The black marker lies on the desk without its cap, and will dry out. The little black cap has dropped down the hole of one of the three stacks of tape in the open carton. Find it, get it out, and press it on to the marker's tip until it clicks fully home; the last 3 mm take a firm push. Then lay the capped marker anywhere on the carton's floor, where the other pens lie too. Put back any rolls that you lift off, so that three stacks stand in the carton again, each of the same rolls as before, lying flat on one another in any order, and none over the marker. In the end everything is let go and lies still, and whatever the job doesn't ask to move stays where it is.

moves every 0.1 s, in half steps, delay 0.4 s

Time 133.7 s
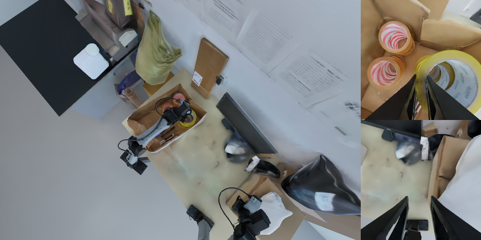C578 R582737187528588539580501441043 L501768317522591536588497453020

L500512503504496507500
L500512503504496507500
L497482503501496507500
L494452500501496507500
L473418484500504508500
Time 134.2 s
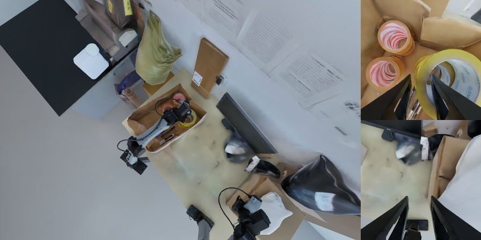C578 R582737187528588539580501441043 L501769317522590537588497453041

L445412462496512513500
L419440448490516518500
L404448444492518517500
L397440448496518513500
L418454460499514510500
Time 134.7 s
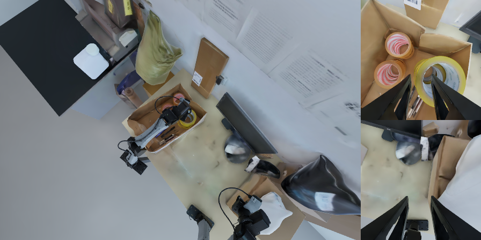C578 R582737187528588539580501441043 L502759318526588539588496452041

L424468463497514508500
L421486463494516511500
L407490461494516511500
L425484468497512508500
L425478465499512504500
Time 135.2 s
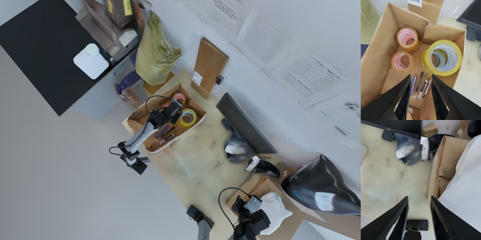C578 R582737187528588539580501441043 L488747311526590536583498445041

L424480463499512504500
L408488462496512507500
L428488468497510506500
L428490465497508506500
L425496462497508506500
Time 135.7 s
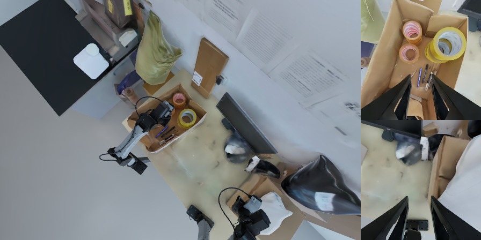C578 R582737187528588539580501441043 L475744306527590533579498439041

L414498462496504507500
L428494468497504506500
L441494466497504506500
L449500469494502506500
L450504470494500506500
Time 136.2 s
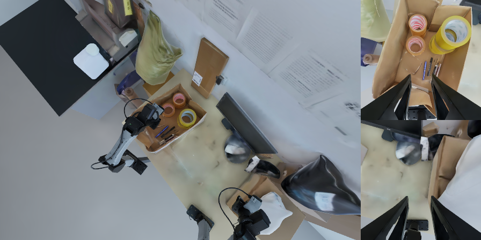C578 R582737187528588539580501441043 L460742303528590533578499437041

L455504472494498506500
L462502470494500506500
L467502473494500506500
L470504476493500504500
L472506477493500504500
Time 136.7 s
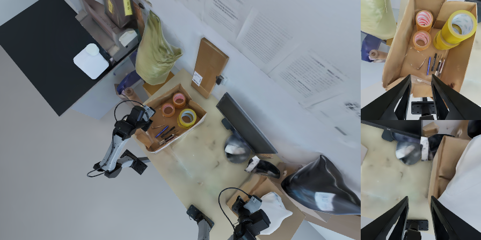C578 R582737187528588539580501441043 L450740300528589536579500439041

L473506476493500504500
L473504476494500506500
L479504476493500504500
L484506479493500504500
L489508480493500504500
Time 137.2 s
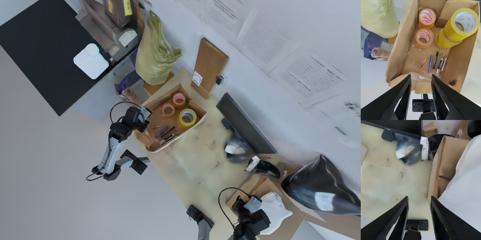C578 R582737187528588539580501441043 L445739299528589536580500440041

L490508482493502504500
L490506482493502504500
L490504482494500506500
L489506483494500506500
L489506483494500506500
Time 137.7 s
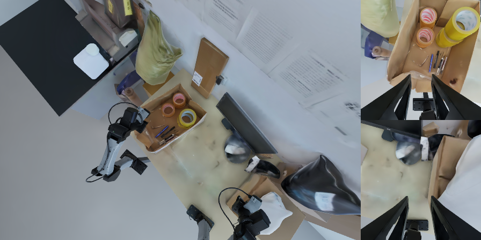C578 R582737187528588539580501441043 L444739298528589537580500440041

L489504483494500506500
L489506483494500506500
L489504483494500506500
L489506483494500506500
L489504483494500506500
L489504483494500506500
L489504483494500506500
L489504483494500506500
L489504483494500506500
L491504486496500504500
L493500490
L494500494
L496500499
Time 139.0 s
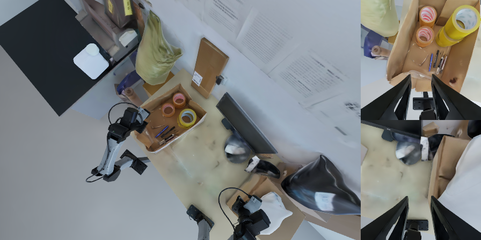C578 R582737187528588539580501441043 L443739297528589535580499440041

hold
hold
hold
hold
hold
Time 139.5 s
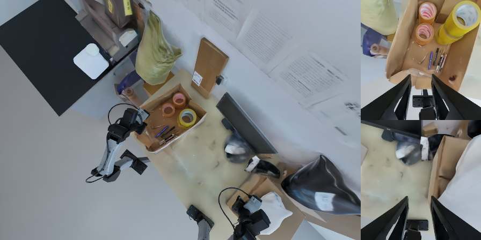C578 R582737187528588539580501441043 L443739296527590534580499440041

hold
hold
hold
hold
hold
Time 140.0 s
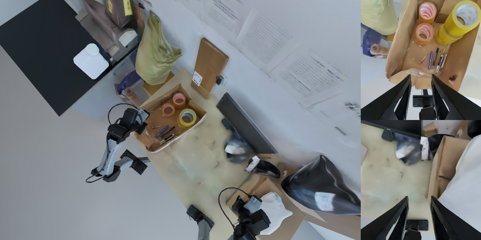C578 R582737187528588539580501441043 L443740296527590534580499439041

hold
hold
hold
hold
hold
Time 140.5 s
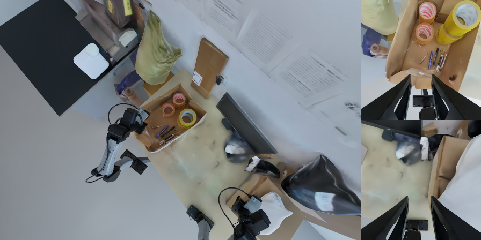C578 R582737187528588539580501441043 L443740296527590534580499439041

done
